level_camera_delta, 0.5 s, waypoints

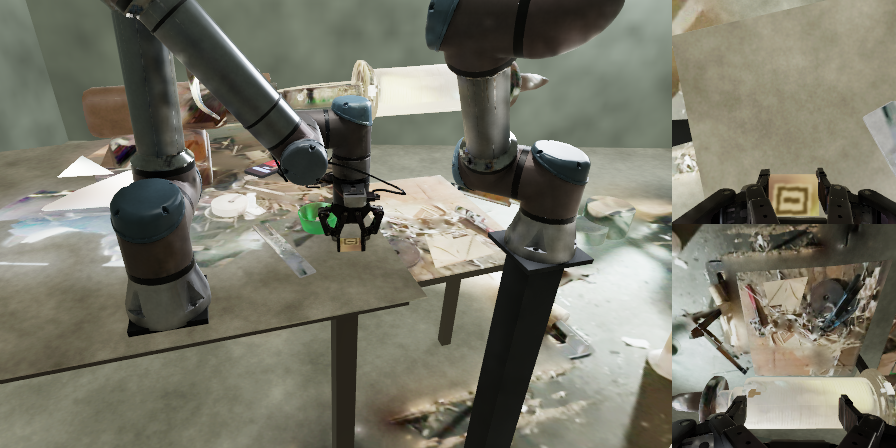R 423 136 1253, -11 86 49, -97 1 -23, 88. L 31 547 851, 1 100 0, -100 1 -5, 48. Camera 876, 0 50 87, 100 0 0

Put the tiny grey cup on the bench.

L499506500500500500512
